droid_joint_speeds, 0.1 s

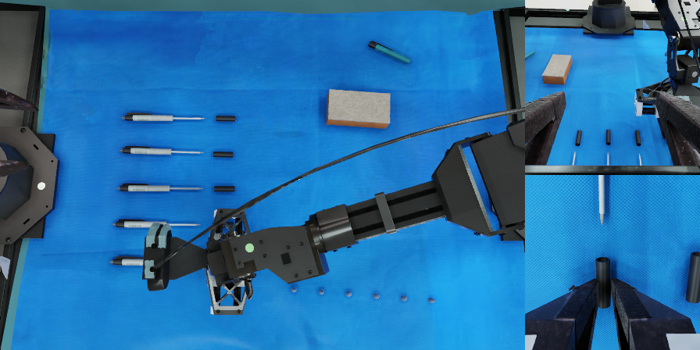R joints 15 43 -24 -4 61 16, -131 77 11, 1 16 -99, 100 -1 1, 8. L joints 1 -89 68 -3 25 1, -5 286 289, -2 -100 -6, -100 1 4, 63. Camera -167 20 769, 24 -1 -97, 0 -100 1

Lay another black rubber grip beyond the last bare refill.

[0.00, 0.01, -0.01, 0.00, 0.01, 0.00, 1.00, 0.00, 0.00, 0.00, 0.00, 0.00, 0.00, 0.00]
